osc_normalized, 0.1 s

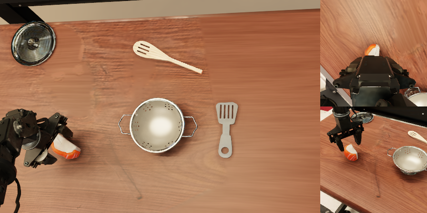R 246 80 54, 2 1 -100, 85 -52 2, 43. Camera 150 -249 724, 23 20 -95, 3 -98 -20

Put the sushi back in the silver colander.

[0.005, 0.000, -0.040, 0.002, -0.008, 0.000, -0.67]
